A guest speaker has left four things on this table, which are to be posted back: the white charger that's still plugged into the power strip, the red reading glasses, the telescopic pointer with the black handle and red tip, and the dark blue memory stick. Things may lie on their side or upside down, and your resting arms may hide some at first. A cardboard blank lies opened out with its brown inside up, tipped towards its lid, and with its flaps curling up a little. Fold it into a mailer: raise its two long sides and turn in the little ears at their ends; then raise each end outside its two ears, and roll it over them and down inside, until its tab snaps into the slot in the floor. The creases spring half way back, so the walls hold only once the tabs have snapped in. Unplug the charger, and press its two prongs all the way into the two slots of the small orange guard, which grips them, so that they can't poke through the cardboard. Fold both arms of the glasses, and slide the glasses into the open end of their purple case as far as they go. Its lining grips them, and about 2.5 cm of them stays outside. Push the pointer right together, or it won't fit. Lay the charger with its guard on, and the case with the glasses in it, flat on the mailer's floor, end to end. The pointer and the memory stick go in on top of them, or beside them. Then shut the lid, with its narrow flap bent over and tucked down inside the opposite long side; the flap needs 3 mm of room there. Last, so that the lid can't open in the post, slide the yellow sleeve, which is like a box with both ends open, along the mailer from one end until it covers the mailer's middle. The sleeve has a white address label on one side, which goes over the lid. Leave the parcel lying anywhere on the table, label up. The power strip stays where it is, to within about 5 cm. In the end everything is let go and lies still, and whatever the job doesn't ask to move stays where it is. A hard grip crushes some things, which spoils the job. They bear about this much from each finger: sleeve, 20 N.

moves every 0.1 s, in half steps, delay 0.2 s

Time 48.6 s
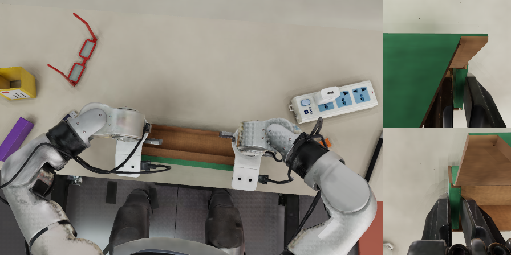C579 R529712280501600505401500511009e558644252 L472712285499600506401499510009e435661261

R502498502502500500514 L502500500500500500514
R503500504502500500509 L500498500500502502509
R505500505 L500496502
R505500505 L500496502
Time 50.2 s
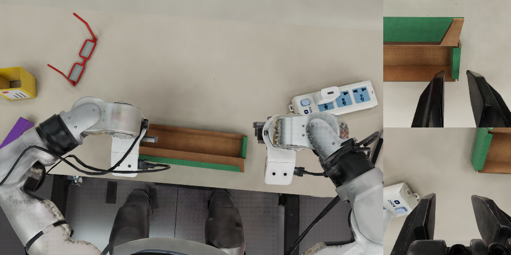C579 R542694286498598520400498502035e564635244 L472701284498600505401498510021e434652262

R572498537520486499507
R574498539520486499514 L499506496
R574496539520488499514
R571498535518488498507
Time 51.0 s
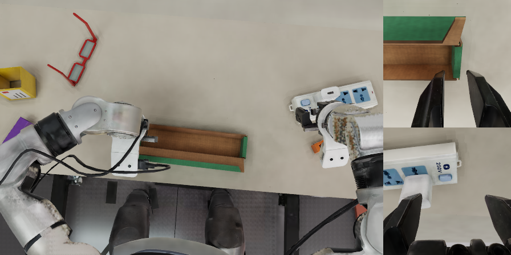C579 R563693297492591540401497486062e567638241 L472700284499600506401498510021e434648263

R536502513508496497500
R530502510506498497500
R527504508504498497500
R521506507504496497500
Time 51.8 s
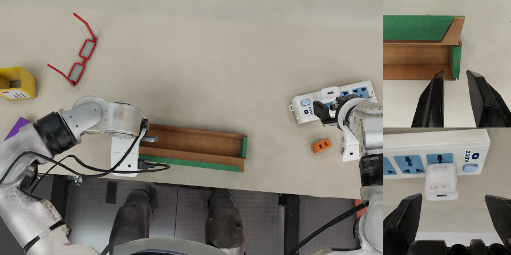C579 R571693302489588547402498481062e567640241 L472701284499600506401498510021e434646263

R512504498
R506506497
R506506497
R506506497
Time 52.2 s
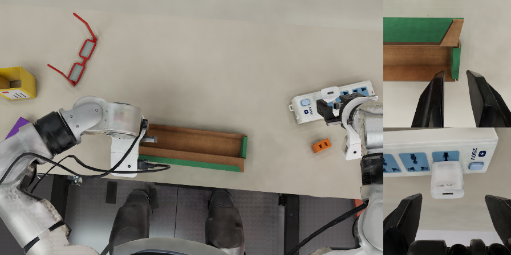C579 R573693303489587548402499480062e567640241 L472701284498600505400498510021e434645263

R506504497
R504504497
hold
hold
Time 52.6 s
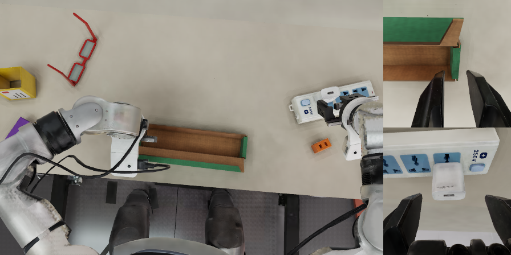C579 R573693302490587548402499480062e567640241 L472701284498600505400498510021e434645263

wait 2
R501514510500498500500
R502526518
R507528521500498500500
R508516513
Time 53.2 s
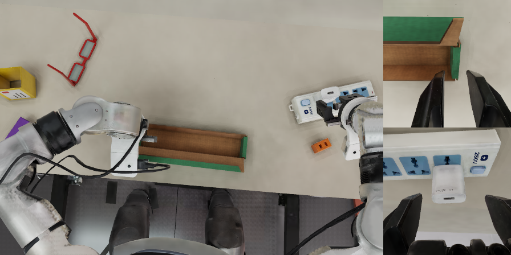C579 R573694302490588547402499480062e567640241 L472701284498600505400498510021e434645263

R508512511
R503514510502498500500
R501516510
R501514508e488500514
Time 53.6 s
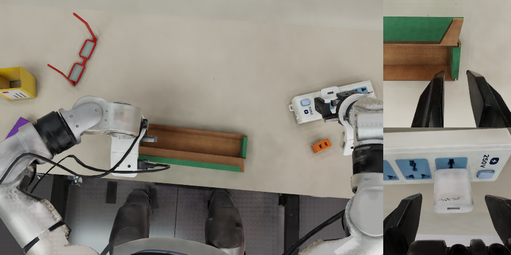C579 R573699306489588547402499479062e565644245 L472701284498600505400498510021e434645263

R499512510e486498516
R499512508
R501510508500500502500
R501504506
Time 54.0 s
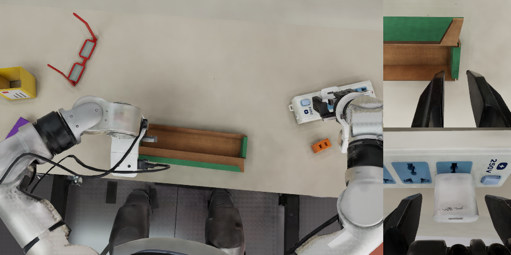C579 R573702307489588547403500477062e563645247 L472701284498600505400498510021e434645263

R503502504
hold
hold
R502500500500500500467
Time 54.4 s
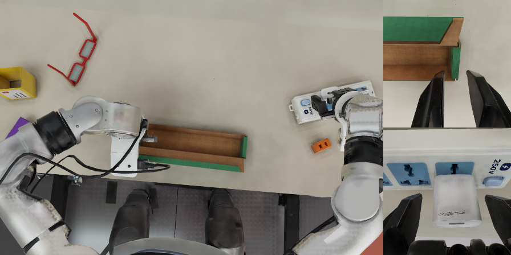C579 R573703308488587547403499477062e562646249 L472701284498600505400498510021e434645263

R500500500500500500467
R500500500500500500480
R500500498500502500490
R502500498500500500490
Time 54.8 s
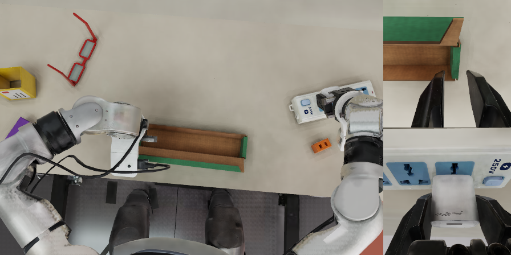C579 R573703308488587547403499477039e561646249 L472701284498600505400498510021e434645263

R500500498498500500490
hold
hold
hold
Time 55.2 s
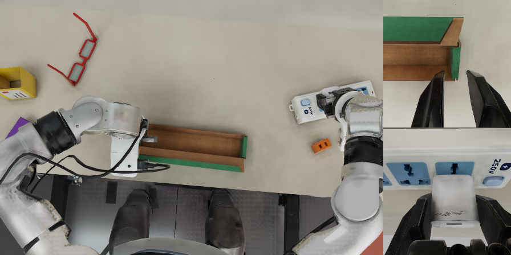C579 R573703308488587547403499477039e561646249 L472701284498600505400498510021e434645263

hold
Re487480512
Re469464524
R504500499e465468527
R514504496
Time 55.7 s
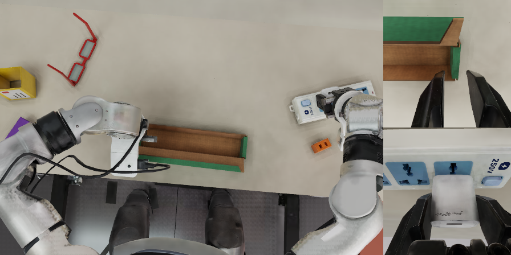C579 R573703308488588546403499476039e561645249 L472701284498600505400498510021e434645263

R518498498501504496490
R506496503
R501496504
R499494504
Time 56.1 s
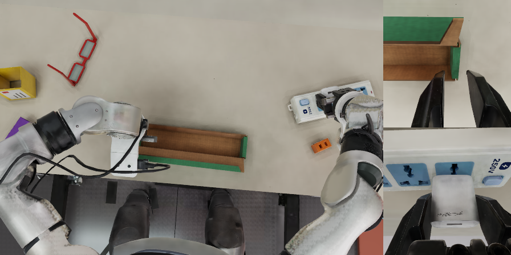C579 R573703308486587548403497477039e557642252 L472701284498600505400498510021e434645263

R497494504
R497494504
R497496504
R497496504
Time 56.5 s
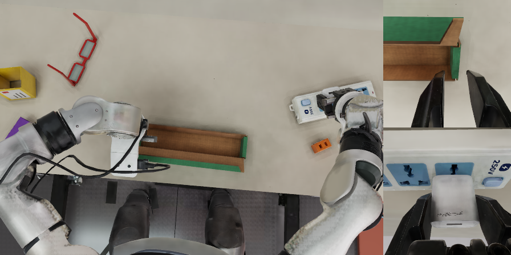C579 R573703308488587547403499477039e557641253 L472701284498600505400498510021e434645263

R497496504
R499496504
R499496504
R499496504
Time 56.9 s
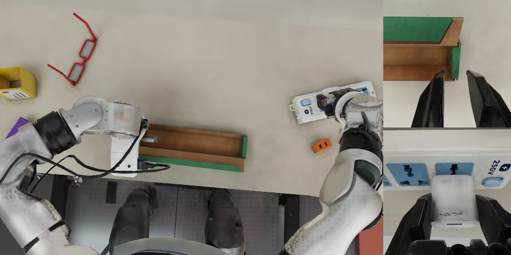C579 R573703308488587547403499477039e557641253 L472701284498600505400498510021e434645263

R499482504
R499468504
R499458504
R501450506
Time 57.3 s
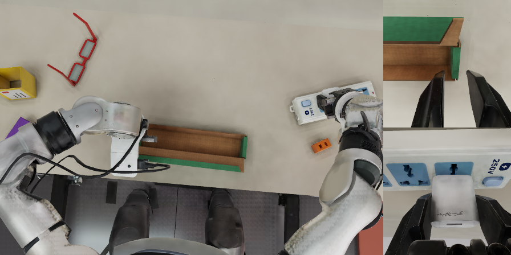C579 R573703307488588546403499477039e556641253 L472701284498600505400498510021e434645263

R501450506
R501450506
R499462478504494499490e531466460
R497472448504488499490e549458431
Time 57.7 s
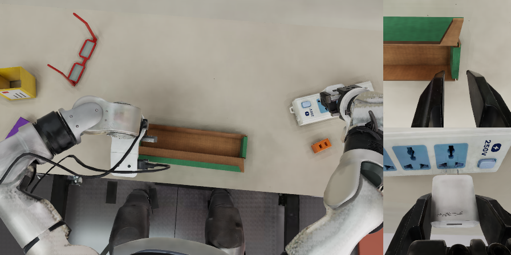C579 R573696307488588546403498478039e557636251 L472701284498600505400498510021e434645263

R487480445504484499490
R467490452506476499490
R475496451506478499490
R481498448506480499490
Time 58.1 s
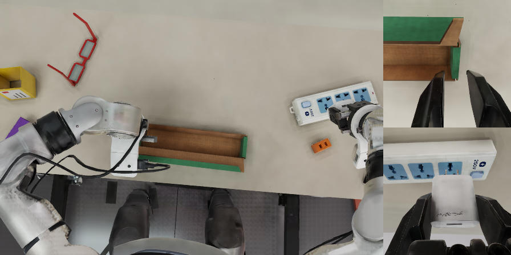C579 R575692297487588545403498475039e564630241 L472701284498600505400498510021e434645263

R484498470504486499490e522506457
R484500484506486499490e520514465
R485502490506488499490
R481496496510486499490
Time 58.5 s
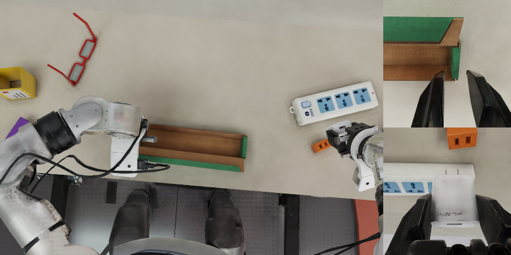C579 R574694287483589543405497469039e568629231 L472701284498600505400498510021e434645263

R483498496508488501490
R486498500508490501490
R488498500506492501490
R490498499506492501490
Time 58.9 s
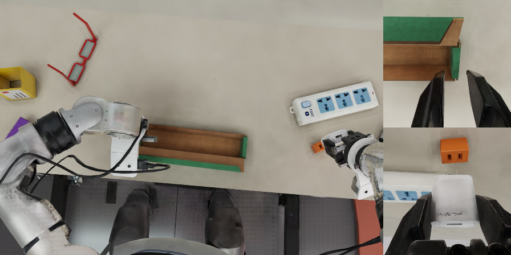C579 R572696283482589543407498464039e570630228 L472701284498600505400498510021e434645263

R492498499506492499490
R492498499506492499490
R490496503506494501490e506510487
R491494509506494501490e505510491
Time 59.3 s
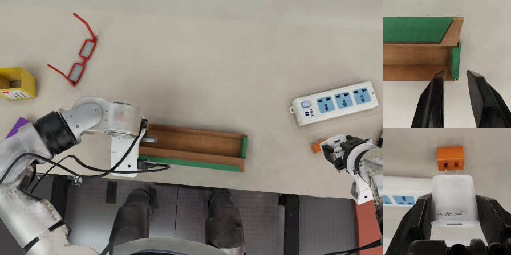C579 R572698281481589542407498462039e571631226 L472701284498600505400498510021e434645263

R490486515508494501490
R489478522510494501490
R490484517508496501490
R490486515508496501490
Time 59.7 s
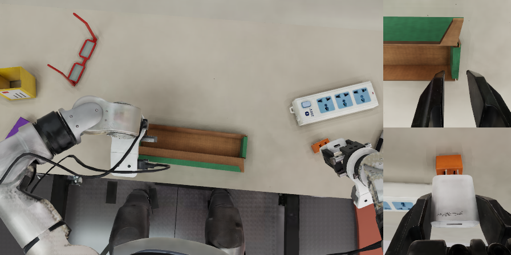C579 R572699279481589541408498462039e572632224 L472701284498600505400498510021e434645263

R492488513506496501490
R495492509
R499496504
R501498504
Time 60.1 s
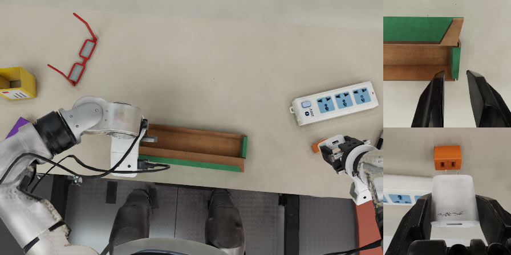C579 R571697281480588543408498460039e572632224 L472701284498600505400498510021e434645263

hold
hold
hold
hold
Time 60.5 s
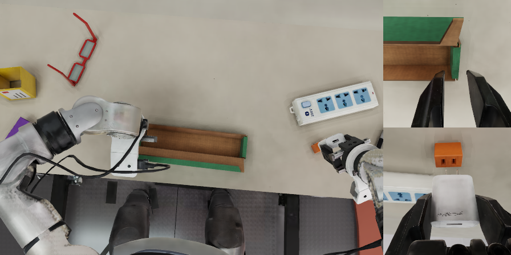C579 R571697282479587544408498460039e572632225 L472701284498600505400498510021e434645263

R500506502
R503512506500500502490
R503514508503498504490
R501508508
R499508504
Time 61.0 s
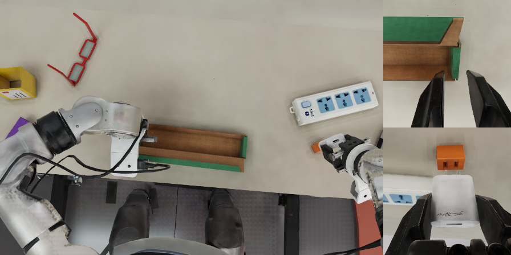C579 R572698282479588544409499460039e572633225 L472701284498600505400498510021e434645263

R500512500
R500512500
R500508500
hold
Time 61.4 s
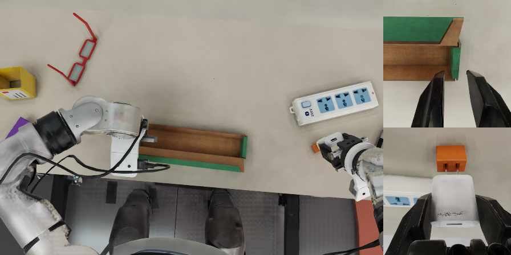C579 R571700283478587544409498458039e572634227 L472701284498600505400498510021e434645263

R502502498
R502502498
R501502496
hold
hold
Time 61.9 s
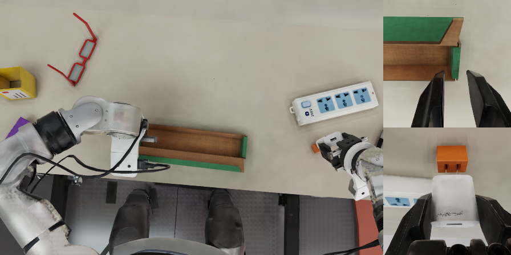C579 R571701283478587545409498458039e572634227 L472701284498600505400498510021e434645263

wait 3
R500500502
R498502502
R498504502
R500508502
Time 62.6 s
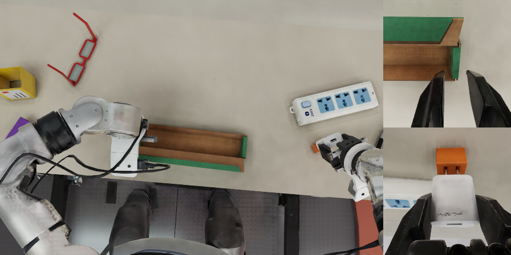C579 R571701283478587544409498458039e572634227 L472701284498600505400498510021e434645263

R500510500
R500512502
R500516502
R500518502
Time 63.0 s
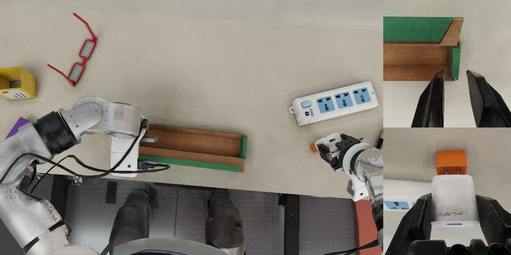C579 R571702283477587544409498458039e572634228 L472701284498600505400498510021e434645263

R502516500
R502516498
R501522496
R501518496
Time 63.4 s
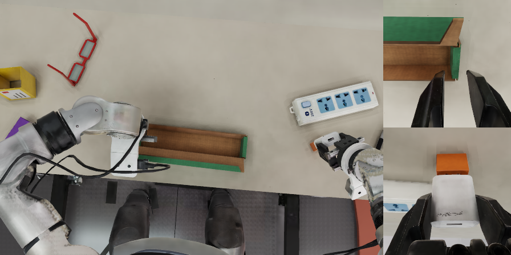C579 R571703284477586546409498458039e572635229 L472701284498600505400498510021e434645263

R501514496
R501518492
R501518492
R503516490494502499490
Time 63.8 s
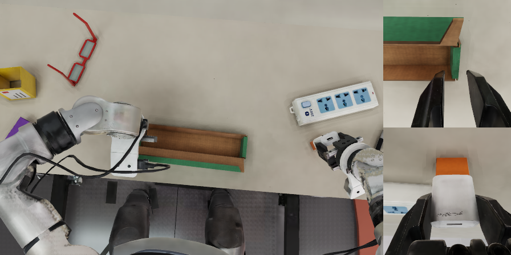C579 R571705284477585547409499458039e572636229 L472701284498600505400498510021e434645263

R502516488494502499490
R502516488494502499490
R500516488492500499490
R500516488492500499490
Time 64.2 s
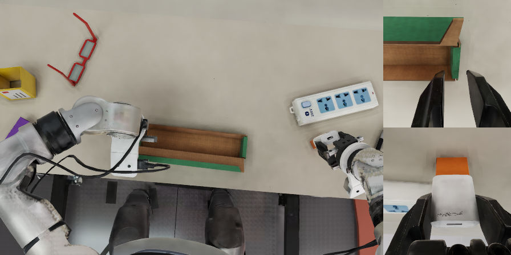C579 R571705285477585548409499459039e572636229 L472701284498600505400498510021e434645263

R502516486492500499490
R502516486494500499490
R502516488494500499490
R500516488492500499490
R500518486492500499490
R502516486492500497490
R502516486492500497490
R502486486492500499490
R500456486494500499490
R499432490
